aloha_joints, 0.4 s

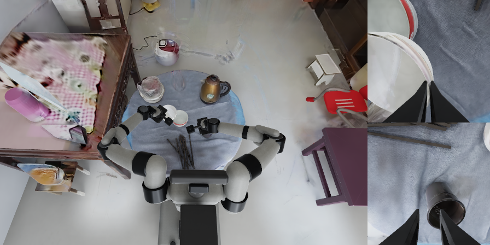R joints -63 43 -80 -116 -7 46 -54, 399 -68 178, 12 7 -99, 95 29 13, 24. L joints -50 54 -59 -93 -27 -10 -55, 499 189 164, 21 -17 -96, -74 62 -27, 4. Camera -140 48 1279, 48 0 -88, 1 -100 0
[-0.871, 0.937, -1.026, -1.628, -0.463, -0.168, -0.961, 0.04, -1.102, 0.751, -1.403, -2.023, -0.122, 0.799, -0.941, 0.26]

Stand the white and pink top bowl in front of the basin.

[-0.861, 0.965, -1.003, -1.579, -0.470, -0.257, -0.934, 0.00, -1.092, 0.680, -1.394, -1.951, -0.162, 0.751, -0.952, 0.26]
